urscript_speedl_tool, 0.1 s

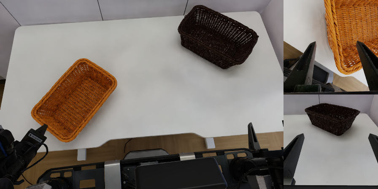R 362 537 107, -8 -3 100, 100 2 8, 98. L -326 606 96, -9 77 63, 65 -44 63, 63. Camera 740, 0 93 36, 100 0 0

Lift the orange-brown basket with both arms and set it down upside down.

speedl(in_tool([0.000, 0.000, 0.000, 0.00, 0.00, 0.00]), a=5) # right
rq_move(0) # right
speedl(in_tool([0.000, 0.001, 0.013, 0.09, -0.11, -0.08]), a=5) # left
rq_move(94) # left
